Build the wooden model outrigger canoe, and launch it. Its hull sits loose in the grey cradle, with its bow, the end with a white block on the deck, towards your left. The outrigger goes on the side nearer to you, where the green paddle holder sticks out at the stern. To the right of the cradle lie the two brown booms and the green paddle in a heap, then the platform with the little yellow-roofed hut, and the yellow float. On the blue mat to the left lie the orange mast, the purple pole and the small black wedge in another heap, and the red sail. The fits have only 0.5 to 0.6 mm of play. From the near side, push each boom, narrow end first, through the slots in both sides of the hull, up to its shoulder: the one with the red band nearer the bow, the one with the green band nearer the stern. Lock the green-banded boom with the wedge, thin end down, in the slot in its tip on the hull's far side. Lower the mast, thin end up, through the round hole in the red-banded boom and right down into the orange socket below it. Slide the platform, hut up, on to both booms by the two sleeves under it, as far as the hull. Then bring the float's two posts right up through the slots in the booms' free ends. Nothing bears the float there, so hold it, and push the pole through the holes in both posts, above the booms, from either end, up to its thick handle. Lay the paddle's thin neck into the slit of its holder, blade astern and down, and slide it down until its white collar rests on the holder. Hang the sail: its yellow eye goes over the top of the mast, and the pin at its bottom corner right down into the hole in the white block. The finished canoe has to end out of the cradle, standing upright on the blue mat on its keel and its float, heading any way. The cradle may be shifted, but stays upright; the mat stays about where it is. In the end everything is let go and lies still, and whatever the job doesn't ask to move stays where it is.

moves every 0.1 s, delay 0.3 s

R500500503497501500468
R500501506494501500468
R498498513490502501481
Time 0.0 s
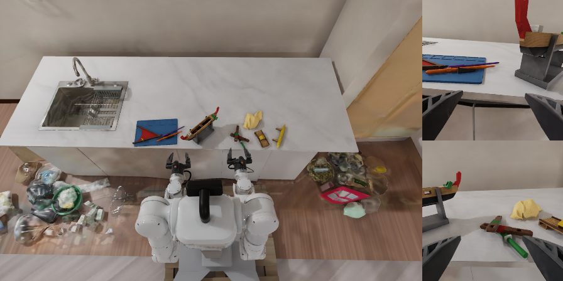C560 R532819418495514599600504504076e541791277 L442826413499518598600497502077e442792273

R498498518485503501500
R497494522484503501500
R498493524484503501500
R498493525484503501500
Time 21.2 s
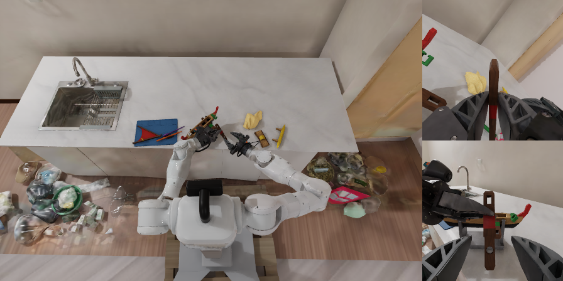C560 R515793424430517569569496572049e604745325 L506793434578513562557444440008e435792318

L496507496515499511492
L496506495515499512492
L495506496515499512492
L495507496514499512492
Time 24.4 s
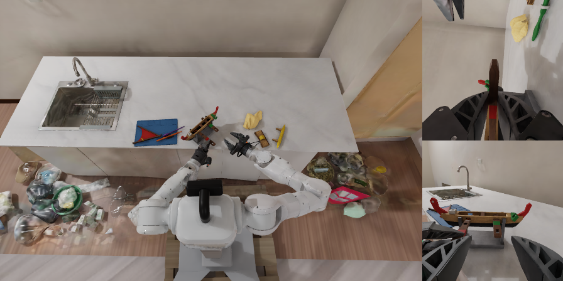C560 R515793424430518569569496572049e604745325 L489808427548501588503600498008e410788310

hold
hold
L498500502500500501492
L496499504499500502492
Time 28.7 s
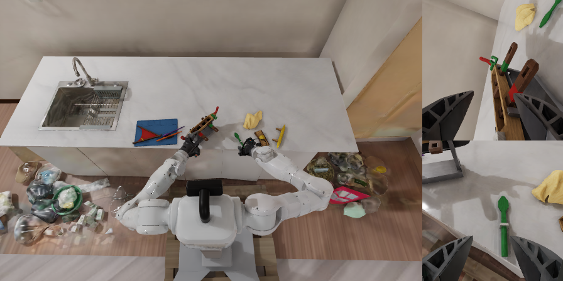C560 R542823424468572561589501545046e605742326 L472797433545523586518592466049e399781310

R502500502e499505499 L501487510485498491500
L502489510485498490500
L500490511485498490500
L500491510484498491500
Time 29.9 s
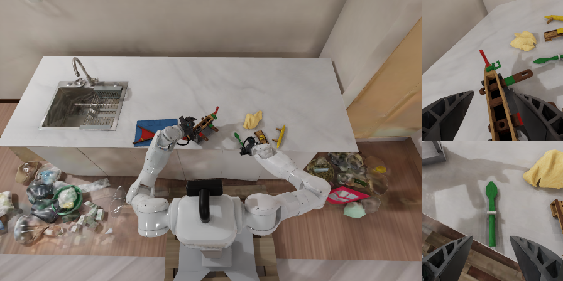C560 R544825424473576559591500542046e604744327 L472786443557555562553534422049e408777333

L501494506492499495500
L501495505490499494500
L500495507490499494500
L501495506493499495500
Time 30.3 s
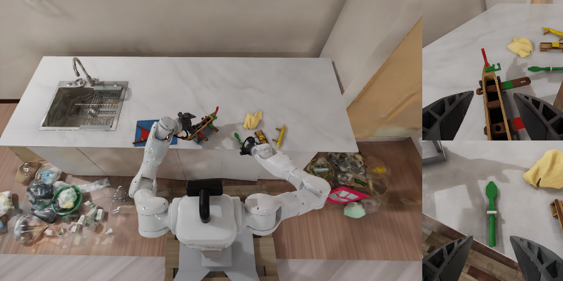C560 R544825424473576559591500542046e604744327 L473784445561559553557515419049e411773340

L501497504494499496500
L501498501497500498500
hold
hold
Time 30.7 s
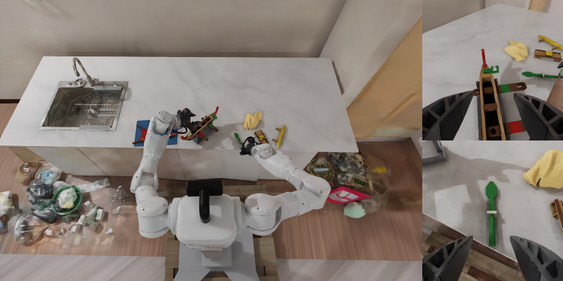C560 R544825424473576559591500542046e604744327 L472783447565560548559501419049e412770344

hold
R498507506500499500480
R496514511500499500480
R495518513499500500489
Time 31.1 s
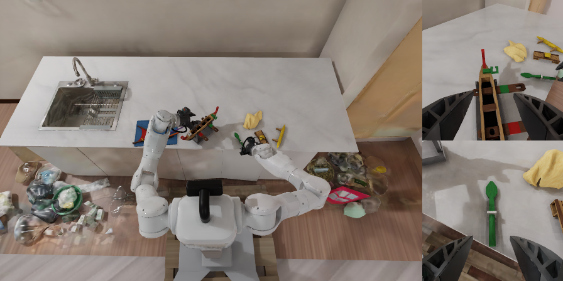C560 R544825424473576559591500542046e603745328 L472783448565560547559500419049e412770345

R493517514
R495512511
R496508508
R499503505501500500473
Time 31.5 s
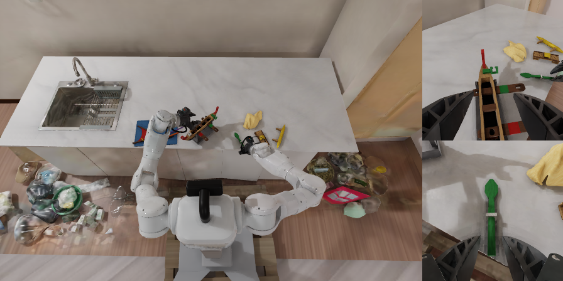C560 R543832429473577558590500543027e600748331 L472783448565560547559500419049e412770345

R499501502501499500473
R501500500500500500487
R501500500500500500491
R501500500500500500491
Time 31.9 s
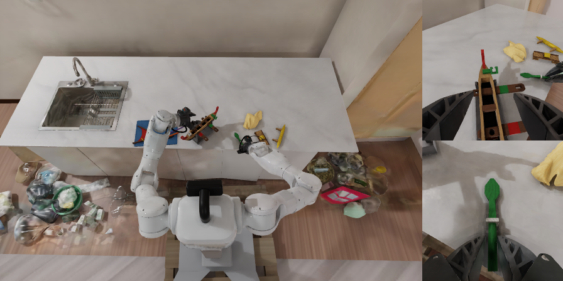C560 R541834431473577558590499543009e598750333 L472783448565560547559500419049e412770345

R501500500500500500491
R501496500
R501491500
R499483502500502502491
R497476505500504504491
R492476508501508507491
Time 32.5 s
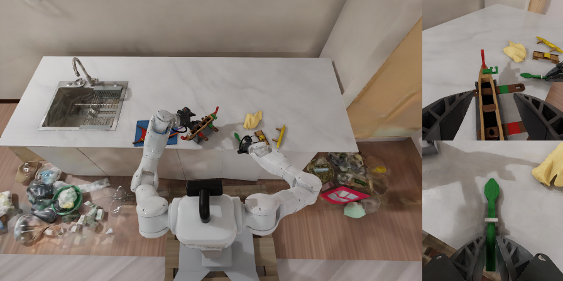C560 R541833430473577558590500543009e599750333 L472783448565560547559500419049e412770345

R488479510501512510491
R485483509500513512491
R483484509499513513491
R483484509500513513491
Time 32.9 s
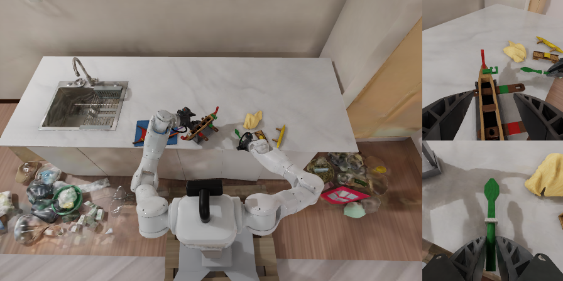C560 R539824433473574561594508532009e599749332 L472783448565560547559500419049e412770345

R483483509500513512491
R483484508499514513491e492514501
R482483510500514513492e491516502
R482486509500514513492
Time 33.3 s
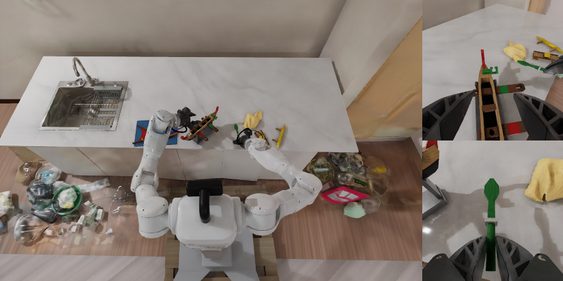C560 R533818436472571565596526513009e597752333 L472783448565560547559500419049e412770345

R482485508500513513491
R482484508500513513492
R482484509499514513492
R482484509499514513492
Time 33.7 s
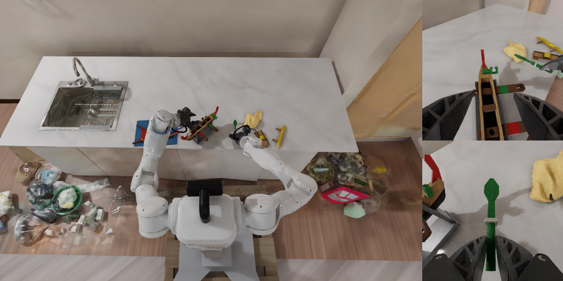C560 R527811440474566571590543493009e594757334 L472783448565560547559500419049e412770345

R482483510500513513492
R482485509500513514492
R482486509500513514492
R482490508500512514492
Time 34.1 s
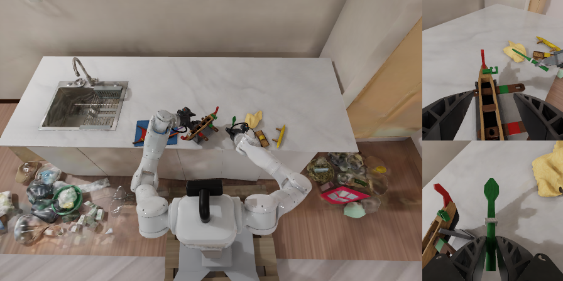C560 R521805444478563575578558475009e589761337 L472783448565560547559500419049e412770345

R483492509500511515492
R484496509500511516492
R484496509501511516492e478520500
R483498508500511516492e477520499
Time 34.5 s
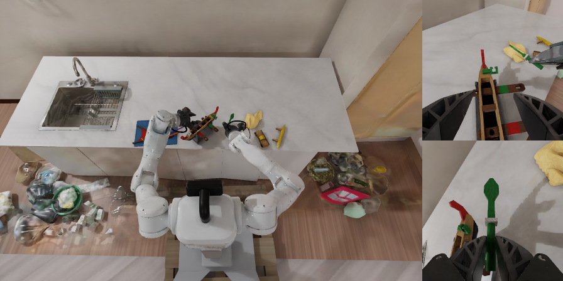C560 R515800448479558578559572462009e582766339 L472783448565560547559500419049e412770345

R483499508500511517492
R484498509501510517492
R484498509501510516492
R484498509500511516492
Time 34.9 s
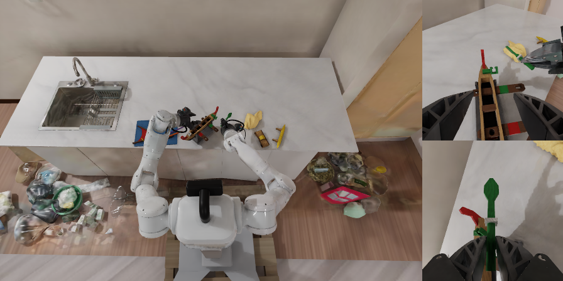C560 R509798452479553582534583455009e574773339 L472783448565560547559500419049e412770345

R483497508500511516492
R484497508500511516492
R484498509500511516492
R484498509501510516492
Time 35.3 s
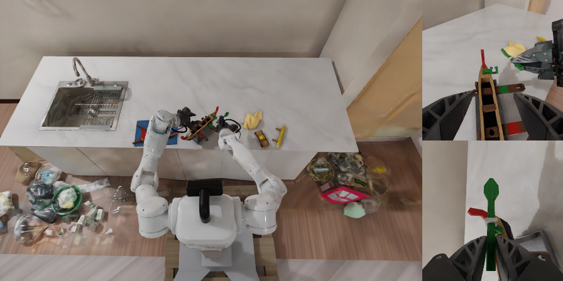C560 R503796455481548586508588453009e565778340 L472783448565560547559500419049e412770345

R485499507501509514492e469511496
R490501504499507510492
R492501503499505509491
R494499504500505508491
